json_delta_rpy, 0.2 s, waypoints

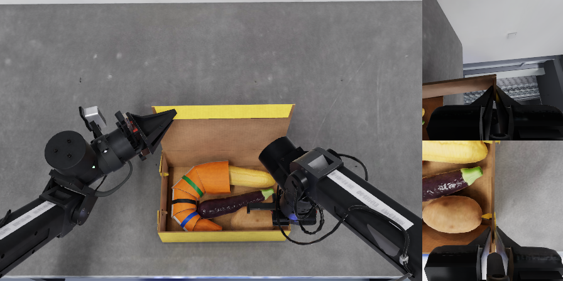R 210 -155 68, -1 0 -100, 2 -100 0, 5. L 342 68 246, 58 -81 7, -11 0 99, 2. Camera -15 -15 848, 46 2 -89, 2 -100 -1

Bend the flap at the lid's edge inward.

{"right": {"position": {"x": -0.4, "y": 0.1, "z": -0.1}, "rotation": {"roll": -0.2, "pitch": 0.4, "yaw": 0.0}, "grip": 0.00}, "left": {"position": {"x": -10.8, "y": 1.4, "z": -5.3}, "rotation": {"roll": 0.4, "pitch": -12.0, "yaw": 0.5}, "grip": 0.00}}
